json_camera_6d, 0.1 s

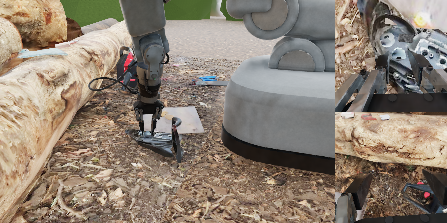R -120 -413 1337, -74 67 3, -27 -33 91, 79. L -67 69 988, -7 84 53, 96 -8 25, 29. Camera 444, 0 -94 -34
{"right": {"position": [-0.120, -0.413, 1.337], "rotation": [-0.616, -0.664, -0.424, -0.266, -0.332, 0.905], "gripper": 0.079}, "left": {"position": [-0.067, 0.069, 0.988], "rotation": [-0.258, -0.530, 0.808, 0.964, -0.082, 0.254], "gripper": 0.029}}

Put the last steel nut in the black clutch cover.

{"right": {"position": [-0.120, -0.413, 1.337], "rotation": [-0.618, -0.663, -0.423, -0.264, -0.332, 0.906], "gripper": 0.079}, "left": {"position": [-0.066, 0.068, 0.988], "rotation": [-0.257, -0.530, 0.808, 0.964, -0.081, 0.254], "gripper": 0.035}}
